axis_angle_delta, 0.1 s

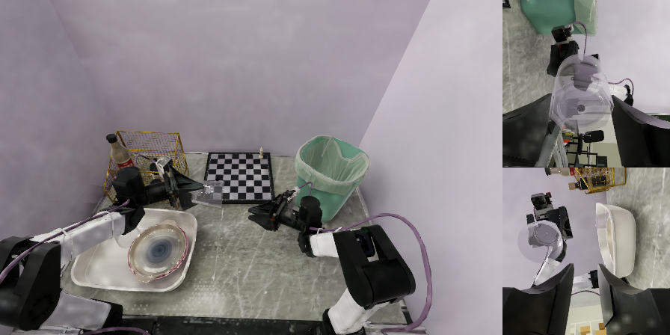R 318 -75 162, 46 88 -12, -13 -7 -99, 30. L 328 97 251, 42 -90 -6, -8 -10 99, 72. Camera -99 -64 803, 70 0 -71, 3 -100 2

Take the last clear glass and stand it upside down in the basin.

right position: 0.7 -0.2 1.2; rotation: 0.78 -0.56 -0.28 1.1; gripper: 3.0
left position: -3.6 3.4 -1.0; rotation: 0.99 -0.03 -0.11 14.0; gripper: 3.1
